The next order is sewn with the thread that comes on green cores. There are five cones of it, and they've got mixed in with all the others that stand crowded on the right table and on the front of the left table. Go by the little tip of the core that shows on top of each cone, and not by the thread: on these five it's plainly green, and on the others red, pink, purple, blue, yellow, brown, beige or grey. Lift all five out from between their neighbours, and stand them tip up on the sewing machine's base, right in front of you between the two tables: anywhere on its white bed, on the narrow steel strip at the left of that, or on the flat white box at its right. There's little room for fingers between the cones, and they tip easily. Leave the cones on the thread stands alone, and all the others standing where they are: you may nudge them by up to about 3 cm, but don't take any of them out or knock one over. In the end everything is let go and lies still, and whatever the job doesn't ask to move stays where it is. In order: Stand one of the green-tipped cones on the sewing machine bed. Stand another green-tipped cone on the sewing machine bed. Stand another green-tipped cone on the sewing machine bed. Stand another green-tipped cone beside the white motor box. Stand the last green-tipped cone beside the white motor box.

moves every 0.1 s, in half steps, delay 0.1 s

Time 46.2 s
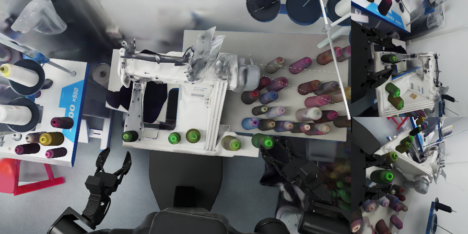C585 R584717236456558568583498555055e587664111 L436714230515559579598500481075e391621124

R464556475e504474487
R480540485e519472493
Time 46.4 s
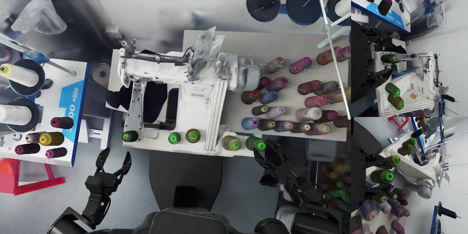C585 R580722233456558568583499555055e585663110 L436714230515559579598500481075e391621124

R484532484
R493518491498500500522
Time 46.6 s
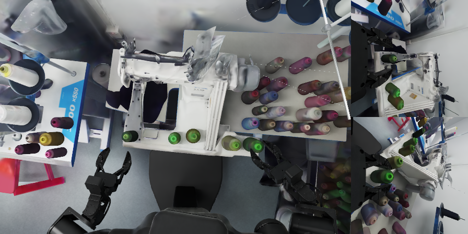C585 R578726232455558568583500555055e587661109 L436714230515559579598500481075e391621124

R497508494498500500522
R499504496498500500519
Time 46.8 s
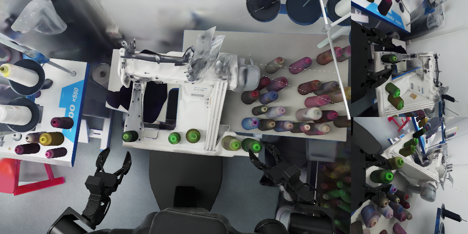C585 R577727231455558568583500555062e587661109 L436714230515559579598500481075e391621124

R499504496498500500509
R499504496
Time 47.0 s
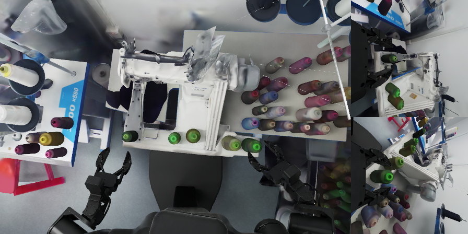C585 R577727231455558568583500555075e587660109 L436714230515559579598500481075e391621124

R500504498
hold
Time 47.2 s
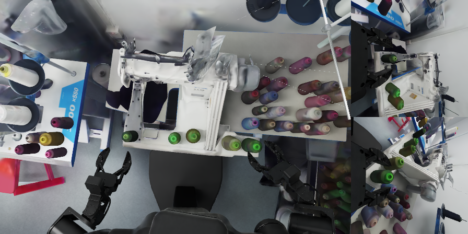C585 R577727231455559568583500555076e587660109 L436714230515559579598500481075e391621124

hold
hold
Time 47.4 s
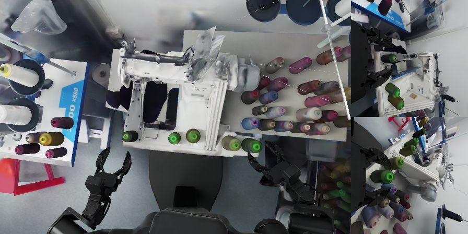C585 R578727231455559567583500555076e587660109 L436714230515559579598500481075e391621124

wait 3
R507486489
R511474480
R524456468
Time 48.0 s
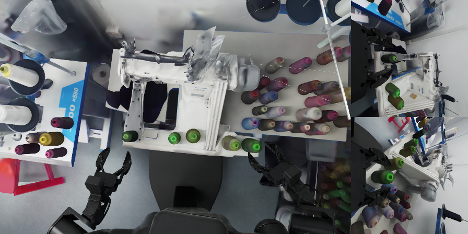C585 R578726230455559567583501556076e586659108 L436714230515559579598500481075e391621124

R529444460e496428472
R532442457e500418474
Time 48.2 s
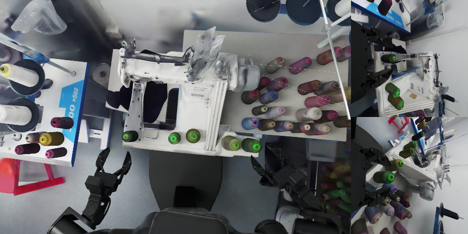C585 R580721227454558567583501555076e585655106 L436714230515559579598500481075e391621124

R532450455
R525458464
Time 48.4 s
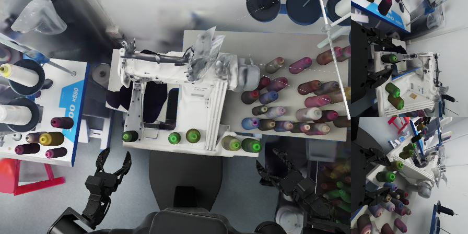C585 R583715223454558567583501555076e585647104 L436714230515559579598500481075e391621124

R522466473
R510480486e507458495
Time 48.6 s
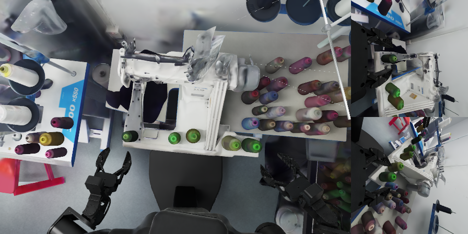C585 R585711219455559567583501555076e583643102 L436714230515559579598500481075e391621124

R505492495e514470500
hold
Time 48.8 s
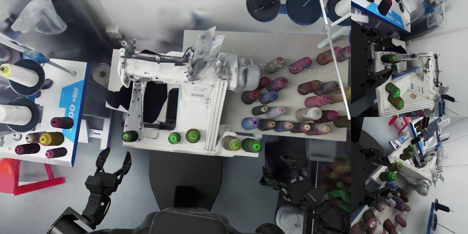C585 R586709219455558568583500555076e583640101 L436714230515559579598500481075e391621124

hold
hold
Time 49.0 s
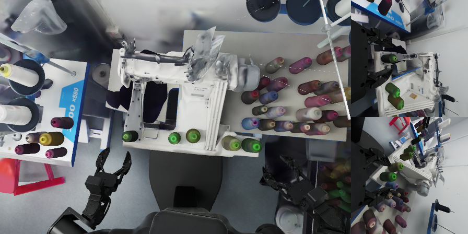C585 R586709218455559567583500555076e584639102 L436714230515559579598500481075e391621124

hold
hold
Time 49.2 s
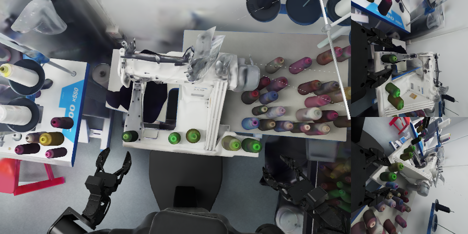C585 R586709218455559567583500555076e584639102 L436714230515559579598500481075e391621124

hold
hold
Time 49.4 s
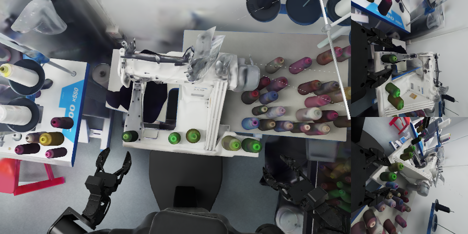C585 R586709218455559567583500555076e584639102 L436714230515559579598500481075e391621124

hold
hold
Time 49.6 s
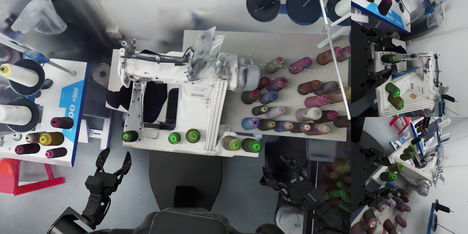C585 R586709218455559567583500556076e584639102 L436714230515559579598500481075e391621124

hold
hold
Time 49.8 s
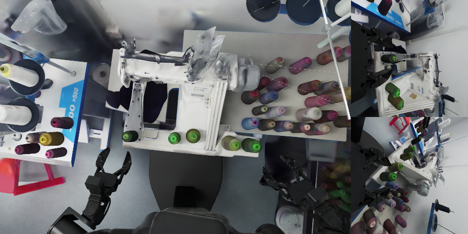C585 R586709218455559567583500556076e584639102 L436714230515559579598500481075e391621124

hold
hold
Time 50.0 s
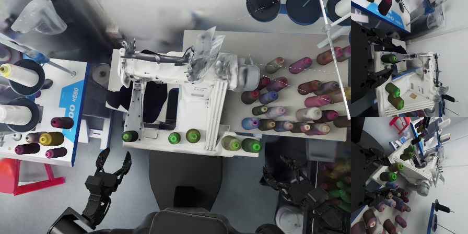C585 R586709218455559567583500556076e584639102 L436714230515559579598500481075e391621124

done
